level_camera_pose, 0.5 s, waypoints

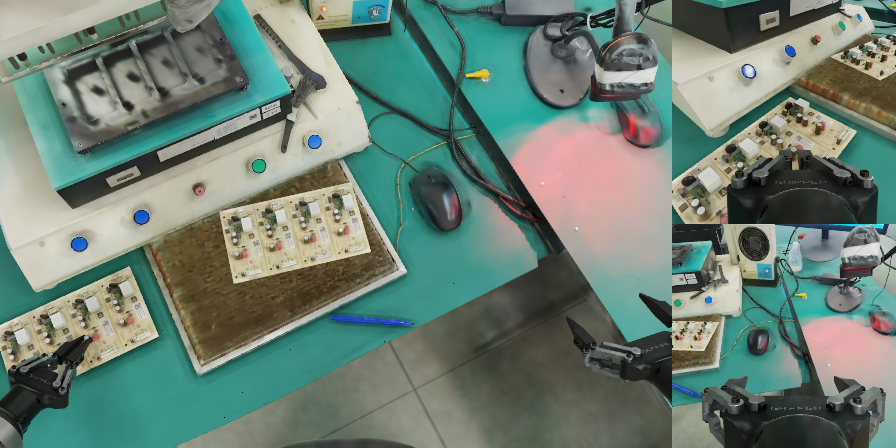R 344 840 212, -27 60 75, 95 4 30, 102. L -380 1005 200, 30 59 75, 93 0 -38, 9. Camera 1037, 0 93 36, 100 0 0
R586710303473560575595504530102 L405751300530559575593500462009

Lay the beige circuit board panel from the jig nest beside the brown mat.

L405754300531559575592500461024
